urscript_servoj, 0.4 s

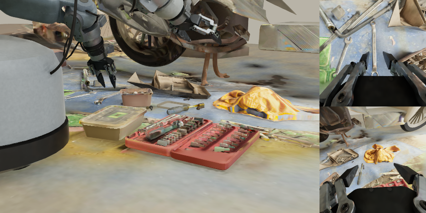R joints -90 65 21 116 21 -26 9, 426 -204 228, 82 13 -56, 16 -99 1, 101. L joints 80 -83 -11 -97 -49 23 -58, 344 201 52, 42 26 -87, 53 -85 0, 40. Camera -250 -919 313, 57 78 -26, 81 -59 0
servoj([-1.5716, 1.1397, 0.3673, 2.0265, 0.3717, -0.4559, 0.1590]) # right
rq_move(0) # right
servoj([1.3965, -1.4454, -0.1861, -1.6890, -0.8635, 0.4037, -1.0141]) # left
rq_move(154) # left

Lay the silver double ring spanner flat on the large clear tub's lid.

servoj([1.3011, -1.3783, -0.1362, -1.5343, -0.9407, 0.3180, -0.9704]) # left
rq_move(166) # left
